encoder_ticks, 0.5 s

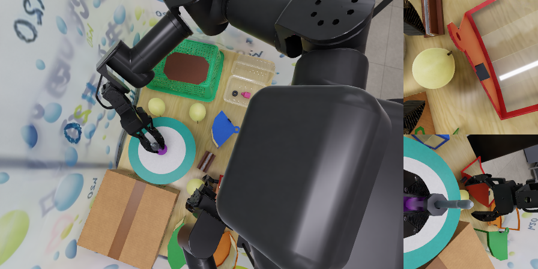R joints -63 -31 90 -75 -21 -18 76, 324 -13 222, -55 46 -69, 64 77 1, 18. L joints 5 44 -48 -127 -95 -50 -68, 151 107 93, 19 -8 -98, 36 93 -1, 92. Camera 156 19 973, 4 -15 -99, -97 -25 0
1326,1690,3070,1196,1808,1845,2909,18,2105,2548,1504,605,968,1478,1270,92

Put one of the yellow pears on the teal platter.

1337,1702,3073,1226,1816,1825,2905,0,2105,2548,1504,605,968,1478,1270,93
